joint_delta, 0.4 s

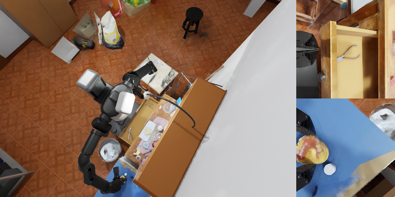R joints 43 -104 -7 -80 22 -36 37, 328 -583 150, 3 -7 -100, 73 68 -3, 62. L joints 144 113 31 -119 38 -48 76, 68 268 73, 63 -6 -77, -9 -100 0, 0. Camera 394 -177 1705, -16 28 -95, 87 49 0

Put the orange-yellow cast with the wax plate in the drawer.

R317556574481508445600485
